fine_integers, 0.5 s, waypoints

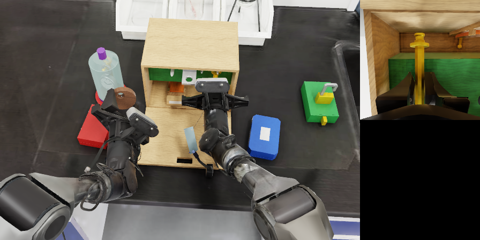R 637 -65 90, 98 4 -20, -4 100 0, 11. L 531 159 133, 99 11 -5, -3 62 79, 63. Camera 17 -17 816, 56 4 -82, 7 -100 0
63729,-6501,9045,-349,17693,294,1077,53087,15899,13300,6500,15488,7812,6272

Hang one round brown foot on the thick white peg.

64391,-6820,8387,-382,17718,209,0,53089,15881,13287,6503,15509,7796,2130
